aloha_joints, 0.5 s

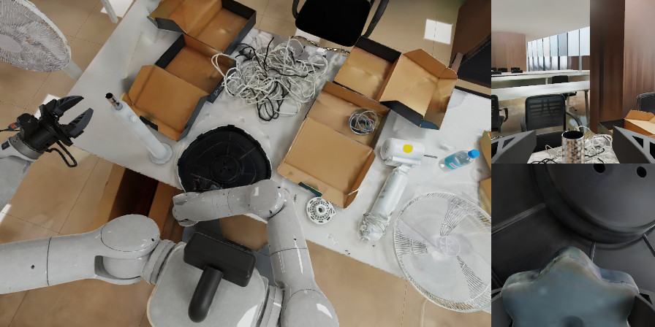R joints -17 -117 -37 -79 147 -3 -78, 252 170 46, 47 -8 -88, 41 -86 30, 64. L joints -134 -42 177 -94 -127 -33 -77, 280 521 505, 89 -46 7, -46 -89 0, 60. Camera 100 -35 1120, 29 12 -95, 37 -93 0
[-2.345, -0.734, 3.087, -1.639, -2.213, -0.575, -1.338, 0.66, -0.301, -2.035, -0.645, -1.374, 2.558, -0.051, -1.354, 0.71]

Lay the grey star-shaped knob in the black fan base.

[-2.345, -0.734, 3.087, -1.639, -2.213, -0.575, -1.338, 0.67, -0.300, -2.035, -0.645, -1.370, 2.555, -0.042, -1.350, 0.91]
